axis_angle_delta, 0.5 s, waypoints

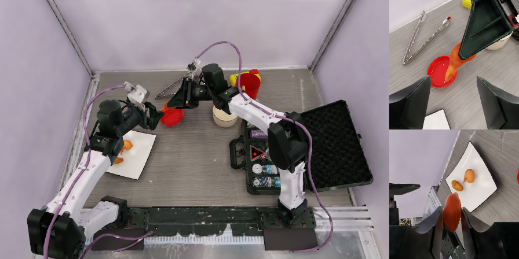R 374 106 230, 22 92 -33, 37 -40 -84, 22. L 329 164 264, 78 -59 -23, -61 -79 -3, 58. Camera -167 5 971, 50 2 -87, 0 -100 -3

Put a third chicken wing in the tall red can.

right position: 7.2 -16.7 1.5; rotation: -0.64 -0.53 -0.56 36.5; gripper: 0.0
left position: -3.4 13.7 -9.9; rotation: 0.52 0.71 0.48 24.0; gripper: 7.0
